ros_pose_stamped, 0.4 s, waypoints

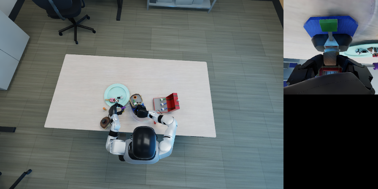R 305 46 78, 74 33 -58, -41 91 -1, 23, tips -9 67 130, -9 96 128, -47 41 57. L 284 186 84, 36 -64 -68, 86 50 -1, 16, tips 2 72 121, 1 96 127, 45 46 56. Camera 65 16 1132, 32 1 -95, 8 -100 1
right_pose: {position: {x: 0.3047, y: 0.0464, z: 0.0778}, orientation: {x: -0.191, y: 0.869, z: 0.092, w: 0.447}}
right_gripper: {position: 0.0228}
right_thumb: {thumb_x: -0.0091, thumb_y: 0.0666, thumb_z: 0.1299}
right_index: {index_x: -0.0093, index_y: 0.0956, index_z: 0.1281}
right_middle: {middle_x: -0.0473, middle_y: 0.0407, middle_z: 0.0572}
left_pose: {position: {x: 0.2837, y: 0.1855, z: 0.0840}, orientation: {x: 0.454, y: 0.795, z: -0.207, w: 0.346}}
left_gripper: {position: 0.0158}
left_thumb: {thumb_x: 0.0018, thumb_y: 0.0722, thumb_z: 0.1214}
left_index: {index_x: 0.0014, index_y: 0.0958, index_z: 0.1271}
left_middle: {middle_x: 0.0450, middle_y: 0.0461, middle_z: 0.0563}

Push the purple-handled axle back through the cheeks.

right_pose: {position: {x: 0.3029, y: 0.0473, z: 0.0758}, orientation: {x: -0.192, y: 0.868, z: 0.095, w: 0.447}}
right_gripper: {position: 0.0000}
right_index: {index_x: -0.0094, index_y: 0.0958, index_z: 0.1281}
left_pose: {position: {x: 0.2902, y: 0.1719, z: 0.0845}, orientation: {x: 0.457, y: 0.791, z: -0.209, w: 0.349}}
left_gripper: {position: 0.0000}
left_index: {index_x: 0.0014, index_y: 0.0960, index_z: 0.1272}
left_middle: {middle_x: 0.0450, middle_y: 0.0461, middle_z: 0.0562}
